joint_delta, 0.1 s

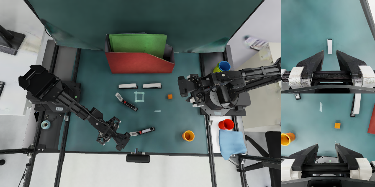R joints 9 -36 41 -1 70 1, -29 -241 204, -3 26 -97, 99 14 1, 41. L joints -34 14 22 0 55 -1, -205 158 43, 0 3 -100, -84 54 2, 29. Camera -268 -2 975, 30 -1 -95, 2 -100 1

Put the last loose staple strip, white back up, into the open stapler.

R500500500500500500501 L496499495508497493499
